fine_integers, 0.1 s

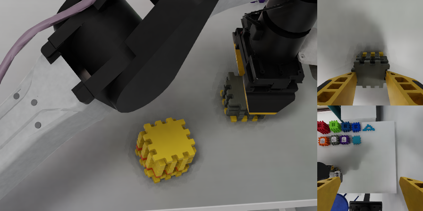R 276 -352 301, 46 1 -89, 0 -100 -2, 94. L 236 -114 38, 1 0 -100, -100 3 -1, 43. Camera -247 215 721, 54 -24 -81, -15 -97 19
27575,-35224,30132,-30376,62,-7361,9393,23595,-11392,3803,-21846,22513,-132,4310

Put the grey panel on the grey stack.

27580,-35223,30156,-30375,42,-7379,9400,23581,-11387,3788,-21859,22500,-132,5507
